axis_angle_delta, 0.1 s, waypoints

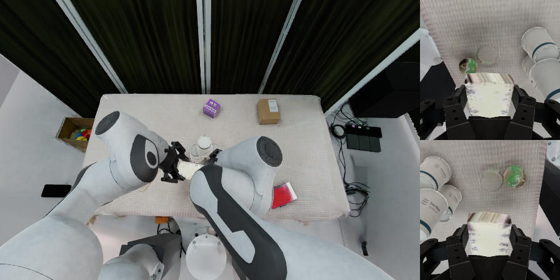R 333 30 204, 4 42 -91, -100 8 0, 53. L 340 112 203, -4 -42 -91, 100 -9 0, 56. Camera 173 9 871, 40 3 -92, 10 -100 1

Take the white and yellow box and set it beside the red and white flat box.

right position: 0.1 -0.1 -0.1; rotation: 0.86 0.08 -0.51 0.4; gripper: 1.4
left position: -0.1 -0.1 0.2; rotation: -0.48 0.79 -0.38 0.1; gripper: 8.5
